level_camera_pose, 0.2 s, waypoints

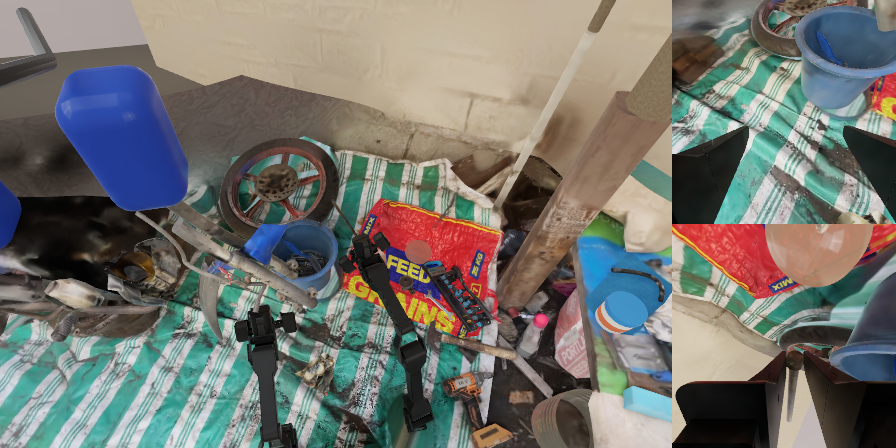R 96 1230 799, -2 56 83, -80 49 -34, 13. L -227 1246 526, -14 65 74, 98 0 19, 86. Camera 1518, 0 81 59, 100 0 0
R524808450498556583420549466013 L443811381486565574598500519086

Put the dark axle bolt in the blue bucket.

R514800455494544590424556467000
